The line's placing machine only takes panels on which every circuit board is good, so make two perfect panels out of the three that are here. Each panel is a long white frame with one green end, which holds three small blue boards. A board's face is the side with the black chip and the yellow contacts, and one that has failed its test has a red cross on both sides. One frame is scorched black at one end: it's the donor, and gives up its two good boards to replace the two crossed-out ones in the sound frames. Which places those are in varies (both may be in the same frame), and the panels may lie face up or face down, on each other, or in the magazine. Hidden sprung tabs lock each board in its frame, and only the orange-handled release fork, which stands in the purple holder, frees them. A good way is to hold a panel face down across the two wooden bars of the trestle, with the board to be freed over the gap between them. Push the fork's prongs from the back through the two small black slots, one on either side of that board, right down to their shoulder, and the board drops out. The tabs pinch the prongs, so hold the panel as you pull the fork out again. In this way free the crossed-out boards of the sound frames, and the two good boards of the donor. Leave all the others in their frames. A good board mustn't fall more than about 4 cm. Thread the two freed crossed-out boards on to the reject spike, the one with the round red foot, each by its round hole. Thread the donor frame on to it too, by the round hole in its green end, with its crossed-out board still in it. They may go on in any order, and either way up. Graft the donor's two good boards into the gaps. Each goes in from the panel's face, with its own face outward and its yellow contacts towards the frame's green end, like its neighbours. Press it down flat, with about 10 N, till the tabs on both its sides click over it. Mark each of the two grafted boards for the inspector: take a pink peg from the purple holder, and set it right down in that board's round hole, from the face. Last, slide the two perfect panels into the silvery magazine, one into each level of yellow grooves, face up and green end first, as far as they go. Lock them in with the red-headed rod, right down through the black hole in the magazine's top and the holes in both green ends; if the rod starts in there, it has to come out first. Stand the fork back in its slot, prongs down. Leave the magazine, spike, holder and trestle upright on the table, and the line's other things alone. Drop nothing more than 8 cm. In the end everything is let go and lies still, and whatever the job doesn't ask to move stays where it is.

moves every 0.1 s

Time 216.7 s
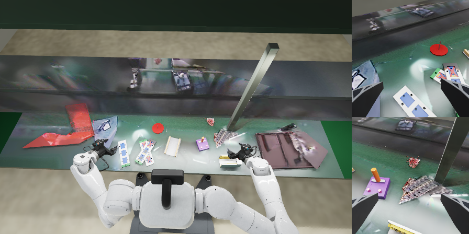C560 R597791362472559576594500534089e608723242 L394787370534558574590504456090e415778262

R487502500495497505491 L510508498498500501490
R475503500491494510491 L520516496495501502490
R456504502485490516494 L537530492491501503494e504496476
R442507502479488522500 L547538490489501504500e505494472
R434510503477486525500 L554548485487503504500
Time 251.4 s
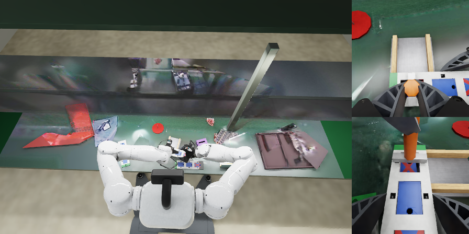C560 R507839367428567519526500597062e590733322 L490824373513587548597500474018e408738333

L500483502
L500480502
L500479502
L500485503
L501492504
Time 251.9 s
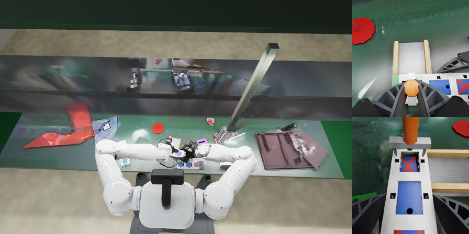C560 R507839367428567519526500597062e590733322 L490817373513587548597500474018e406735334

L500497502
L500497502
L500497502
L500497502
L500497502
L500497502
L500498501
hold
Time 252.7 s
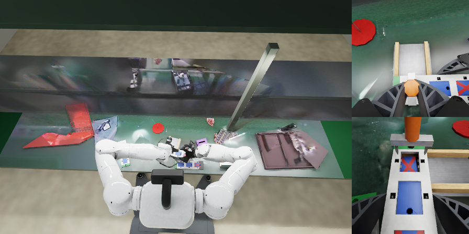C560 R507839367428567519526500597062e590733322 L490816373513586549597500474018e406734333

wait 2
R499489501 L499488500
R498477502 L497476501
R484472520500500500490 L486467503
R471476536 L475465503
R466487541502498500490 L475474504
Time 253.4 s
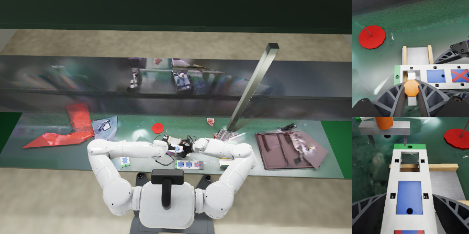C560 R503832373430569519527502596062e588730325 L485805373513587548596500474018e400729332

R469499538501498499490 L481482504
R480514522 L490492501
R489523509 L497497501
R497520499 Le501494502
R497509499 Le501494503
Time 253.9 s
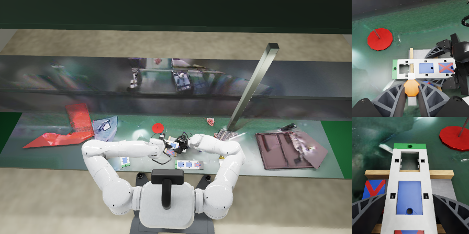C560 R496839383430570518526501597062e577736331 L479800374512587549597500475018e395725329

R496501500
R497501499
R497501498 L502501499
R498501498 L502501499
R498501498
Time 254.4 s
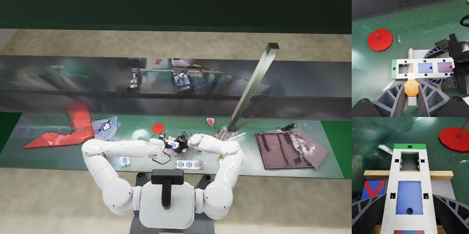C560 R496839384430569518526500597062e576736331 L480800374513586549597500474018e396724329

R498501498
R498501498
R498501498
R498501498
R498501498
R498501498
R498501498
R498501498
R498501498500500500514
R498501498500500500513
R497500497500499500509
R497499498
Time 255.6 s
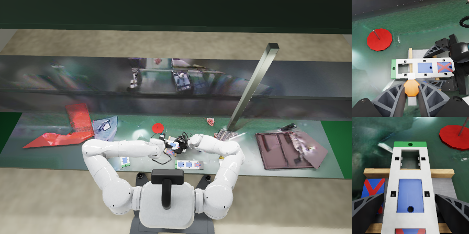C560 R496840383431570519526500596073e577737330 L480800374513586549597500474018e396724329

R497498499
R496498500
R496498499
R497498499
R508496498502500506500
R520495497503500511500
R533499493503501514500
R537499492505501517500
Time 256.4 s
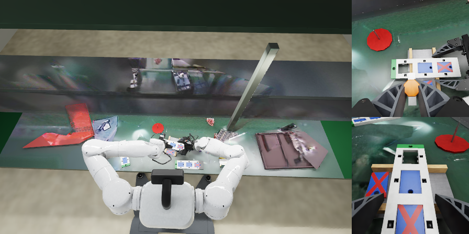C560 R502838382422559521526500597073e582739326 L480800374513586549597500474018e396724329

R531502493504501513500
R522503496502501508500
R510499499502500507500
R509500499502500505500
R503499499501500503500
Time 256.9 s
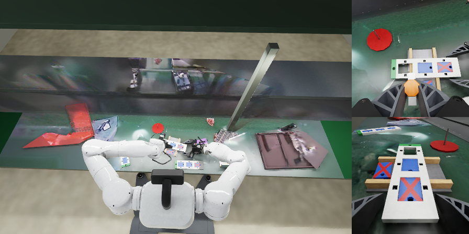C560 R514840379414544524527500596073e585745320 L480800374513586549597500474018e396724329

hold
R498497501501499501475
R498498501501499501475
R497498501500500501485
R497498500500500501487
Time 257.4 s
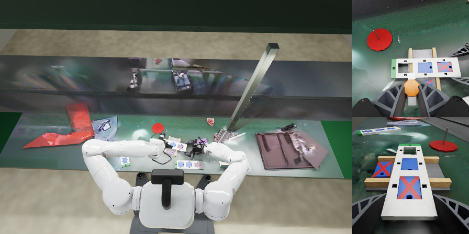C560 R514840379413544524527500596062e585746320 L480800374513586549597500474018e396724329

R497497500501499501487
R497497500501499501487
R497498500
R497498500
R497497500
R497497500
R497497500
R497498500
R497498500
R497498500
R497498500
R497498500
R497498500
R497498500
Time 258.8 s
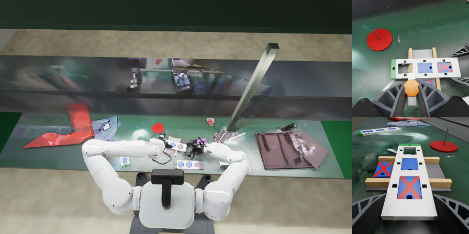C560 R514840379413544524526500596062e585746320 L480800374513586549597500474018e396724329

R498498500
R499498500
hold
hold
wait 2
R490494503 L506505506
